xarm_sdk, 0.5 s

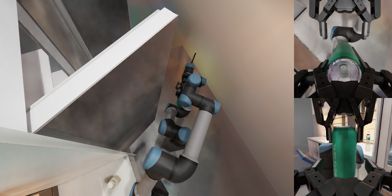R 130 -540 493, -12 99 0, 99 12 -1, 85. L 125 -486 540, 0 0 -100, -99 -12 0, 59. Camera 200 10 1546, 16 -35 -92, -91 -42 0
right.set_servo_cartesian([130.4, -540.1, 492.7, -80.3, -89.6, -2.8])
right.set_gripper_position(848)
left.set_servo_cartesian([125.0, -486.3, 540.1, -179.7, -0.2, -82.9])
left.set_gripper_position(588)

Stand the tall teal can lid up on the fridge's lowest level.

right.set_servo_cartesian([128.2, -513.1, 491.3, -82.7, -89.6, -0.4])
right.set_gripper_position(847)
left.set_servo_cartesian([125.2, -486.8, 540.4, -179.8, -0.3, -82.9])
left.set_gripper_position(188)
